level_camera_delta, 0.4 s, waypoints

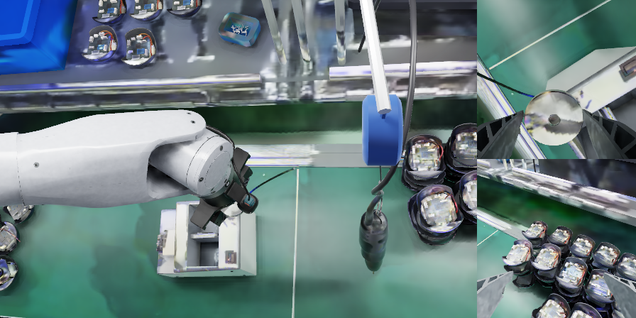R 313 665 75, -34 56 76, 91 -2 42, 82. L -195 775 193, 1 100 -1, -54 0 -84, 55. Camera 966, -22 92 32, 97 23 0

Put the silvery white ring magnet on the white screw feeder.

L375506496500507501487
